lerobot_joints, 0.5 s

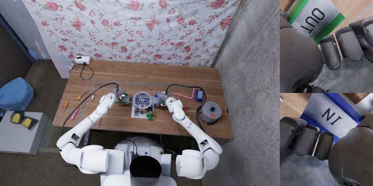R joints -39 -49 -37 -123 -46 -26 48, 533 -120 92, -1 0 -100, -100 1 1, 77, tips -70 -121 229, -69 -217 230, -21 -142 134, -1 -145 130, 17 -145 120. L joints 41 51 33 -121 50 19 -44, 535 180 96, -1 22 -98, 100 -2 -1, 78, tips -88 124 216, -90 221 214, -35 150 115, -15 151 116, 7 157 113. Camera -93 26 1264, 51 0 -86, 5 -100 2
{"right_j1.pos": -38.8, "right_j2.pos": -48.6, "right_j3.pos": -36.5, "right_j4.pos": -122.9, "right_j5.pos": -46.5, "right_j6.pos": -25.8, "right_j7.pos": 47.6, "right_grip.pos": 82, "right_thumb_x.pos": -69.8, "right_thumb_y.pos": -121.0, "right_thumb_z.pos": 229.1, "right_index_x.pos": -68.6, "right_index_y.pos": -217.1, "right_index_z.pos": 230.0, "right_middle_x.pos": -20.6, "right_middle_y.pos": -141.8, "right_middle_z.pos": 133.6, "right_ring_x.pos": -0.8, "right_ring_y.pos": -144.8, "right_ring_z.pos": 130.1, "right_little_x.pos": 17.3, "right_little_y.pos": -145.5, "right_little_z.pos": 119.6, "left_j1.pos": 40.5, "left_j2.pos": 51.4, "left_j3.pos": 32.6, "left_j4.pos": -120.5, "left_j5.pos": 50.5, "left_j6.pos": 19.4, "left_j7.pos": -44.1, "left_grip.pos": 82, "left_thumb_x.pos": -88.0, "left_thumb_y.pos": 124.2, "left_thumb_z.pos": 215.8, "left_index_x.pos": -89.5, "left_index_y.pos": 221.1, "left_index_z.pos": 213.5, "left_middle_x.pos": -35.4, "left_middle_y.pos": 149.6, "left_middle_z.pos": 114.9, "left_ring_x.pos": -15.4, "left_ring_y.pos": 151.2, "left_ring_z.pos": 115.5, "left_little_x.pos": 7.4, "left_little_y.pos": 157.2, "left_little_z.pos": 113.1}

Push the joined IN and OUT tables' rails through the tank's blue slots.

{"right_j1.pos": -38.8, "right_j2.pos": -48.2, "right_j3.pos": -36.6, "right_j4.pos": -122.9, "right_j5.pos": -46.4, "right_j6.pos": -26.0, "right_j7.pos": 47.5, "right_grip.pos": 37, "right_thumb_x.pos": -69.7, "right_thumb_y.pos": -120.8, "right_thumb_z.pos": 229.1, "right_index_x.pos": -68.6, "right_index_y.pos": -217.0, "right_index_z.pos": 230.0, "right_middle_x.pos": -20.6, "right_middle_y.pos": -141.8, "right_middle_z.pos": 133.6, "right_ring_x.pos": -0.9, "right_ring_y.pos": -144.9, "right_ring_z.pos": 130.0, "right_little_x.pos": 17.3, "right_little_y.pos": -145.5, "right_little_z.pos": 119.5, "left_j1.pos": 39.9, "left_j2.pos": 50.1, "left_j3.pos": 33.8, "left_j4.pos": -120.6, "left_j5.pos": 51.8, "left_j6.pos": 20.2, "left_j7.pos": -44.9, "left_grip.pos": 37, "left_thumb_x.pos": -88.2, "left_thumb_y.pos": 124.0, "left_thumb_z.pos": 215.7, "left_index_x.pos": -89.5, "left_index_y.pos": 220.9, "left_index_z.pos": 213.6, "left_middle_x.pos": -35.4, "left_middle_y.pos": 149.6, "left_middle_z.pos": 114.9, "left_ring_x.pos": -15.4, "left_ring_y.pos": 151.2, "left_ring_z.pos": 115.5, "left_little_x.pos": 7.4, "left_little_y.pos": 157.2, "left_little_z.pos": 113.0}
